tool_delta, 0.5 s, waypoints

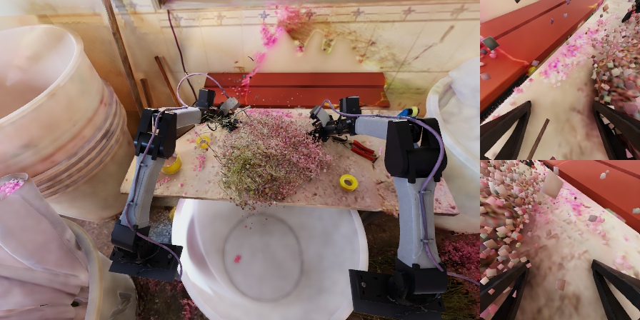R 246 711 614, -62 63 47, 63 4 78, 87. L -66 713 709, 72 58 38, 47 -1 -88, 89. Camera 725, -6 83 56, 100 7 0

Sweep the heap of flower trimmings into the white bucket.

R488413456498493494501 L486578450490489511501
